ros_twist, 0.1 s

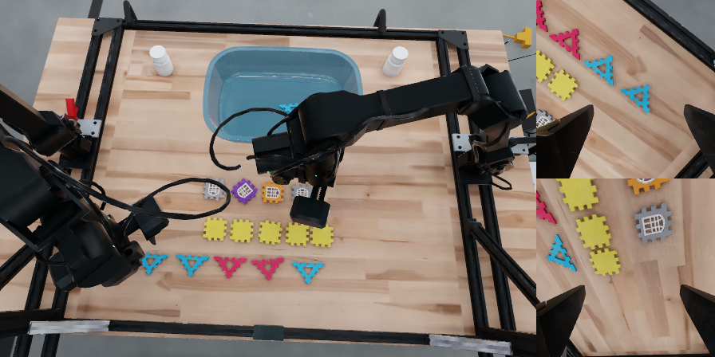R -113 -93 124, -15 -14 -98, 96 -26 -11, 79. L -247 247 148, -19 -16 -97, -61 79 -1, 79. Camera -308 5 778, 32 1 -95, 4 -100 1

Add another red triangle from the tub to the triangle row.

right_twist: {linear: {x: 0.004, y: 0.001, z: -0.001}, angular: {x: 0.02, y: 0.00, z: -0.07}}
right_gripper: {position: 0.080}
left_twist: {linear: {x: 0.000, y: 0.000, z: 0.000}, angular: {x: 0.00, y: 0.00, z: 0.00}}
left_gripper: {position: 0.080}
